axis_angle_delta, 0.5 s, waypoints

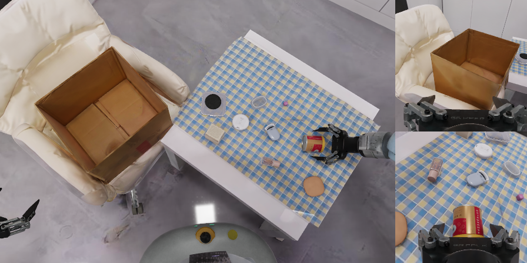R 396 -394 29, 28 53 -80, 96 -20 21, 84. L 294 454 257, 75 -32 -59, -38 -93 2, 104. Camera 171 18 1075, 28 -3 -96, -10 -99 0

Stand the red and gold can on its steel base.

right position: 0.1 0.1 -0.2; rotation: -0.34 -0.03 -0.94 0.3; gripper: 3.2
